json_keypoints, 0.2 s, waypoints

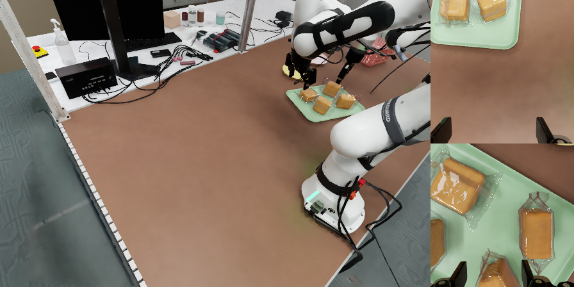R 317 -45 144, 3 1 -100, 19 -98 0, 61. L 338 351 253, -7 -30 -95, -97 25 0, 89. Camera -44 1165 767, 47 -48 -75, -63 -77 10
{"right": {"points": [313.2, -45.4, 263.6, 309.1, -4.8, 143.7, 324.8, -84.7, 143.8]}, "left": {"points": [347.2, 387.0, 367.3, 285.6, 364.0, 253.1, 391.0, 337.2, 253.4]}}

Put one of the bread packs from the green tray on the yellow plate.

{"right": {"points": [291.4, 39.4, 279.5, 289.5, 75.9, 158.0, 305.0, -4.8, 161.4]}, "left": {"points": [346.7, 386.2, 366.9, 285.3, 363.8, 252.5, 390.7, 336.8, 253.0]}}
